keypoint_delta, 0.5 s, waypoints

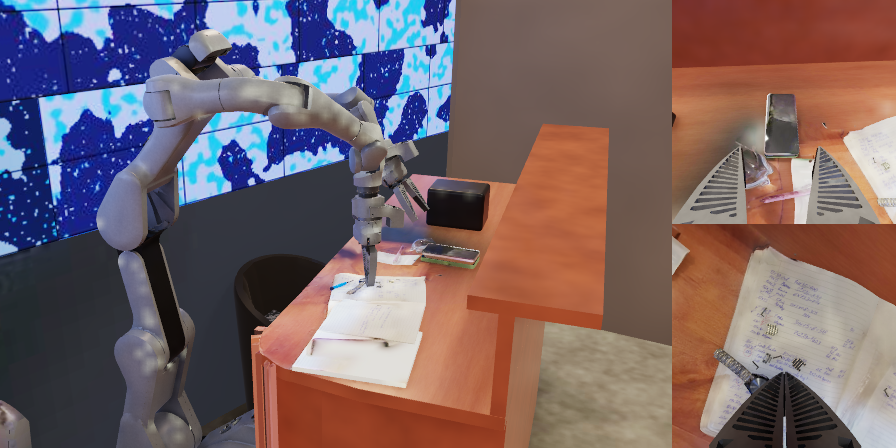R 93 814 1773, 3 99 -11, 24 -11 -96, 0. L 247 700 2018, 53 81 -25, -41 -1 -91, 95. Camera 837, 0 34 94, 100 0 0

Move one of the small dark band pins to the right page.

R495479484501499500500499500 L500500500498500496502501505
